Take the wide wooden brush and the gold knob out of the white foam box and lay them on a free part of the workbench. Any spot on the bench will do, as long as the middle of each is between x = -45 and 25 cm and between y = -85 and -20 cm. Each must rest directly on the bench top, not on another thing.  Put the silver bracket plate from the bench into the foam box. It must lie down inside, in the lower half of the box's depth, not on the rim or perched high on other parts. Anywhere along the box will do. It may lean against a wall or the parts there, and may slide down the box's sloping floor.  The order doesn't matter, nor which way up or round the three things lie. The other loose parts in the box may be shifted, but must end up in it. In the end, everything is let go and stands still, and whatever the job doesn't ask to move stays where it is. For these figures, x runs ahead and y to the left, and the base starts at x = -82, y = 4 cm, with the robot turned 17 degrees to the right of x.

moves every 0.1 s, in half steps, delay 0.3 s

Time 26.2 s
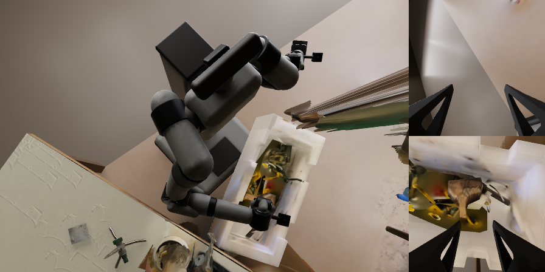C579 R560805230516599496475500403057e481741248 L622836418541577549500554416089e537755362

R487546526506506511500
R490524502502502507500
R500504497
R505494494e504502507
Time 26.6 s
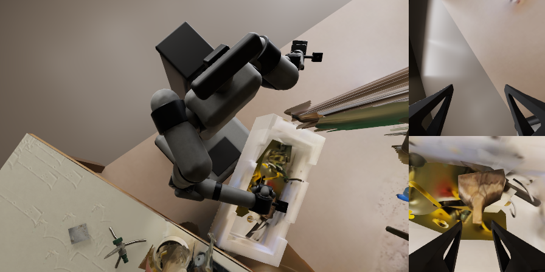C579 R560818241509600499472502404052e485748258 L622836418541577549500554416089e537755362

R504496496e503502508
R504496501
R500500506
hold
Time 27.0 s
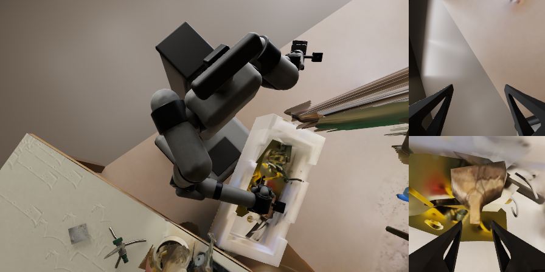C579 R559820239507600497471499404052e486749259 L622836418541577549500554416089e537755362

hold
R494514503502502507500
R490528507503502514500
R489530506505500513500
R493522502502500507500
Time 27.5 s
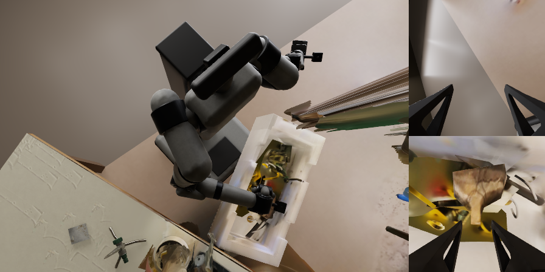C579 R559820240507600498471500404052e487749259 L622836418541577549500554416089e537755362

R498518496500500506500e517502511
R500520497500500506500e519504515
R497522503503502506500
R489528509503502508500
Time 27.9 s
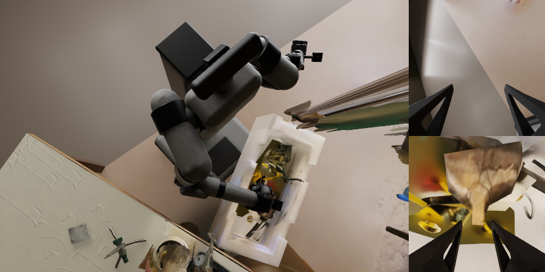C579 R556827242498600501470500405052e490749260 L622836418541577549500554416089e537755362

R492526503502502507500
R499520499502500504500
R501510496
R507498490
